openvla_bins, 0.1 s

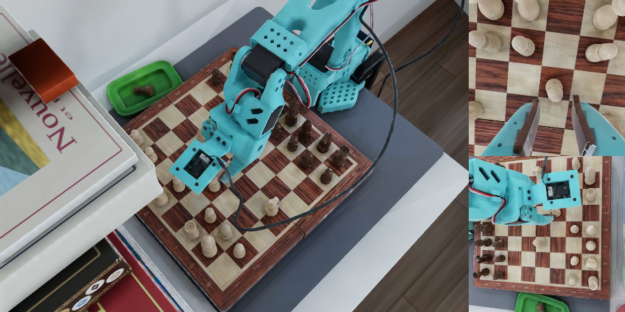R -27 13 543, -29 68 67, -75 -59 28, 17. Camera 573, 0 -44 -90

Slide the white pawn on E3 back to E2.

128 128 129 128 128 128 38
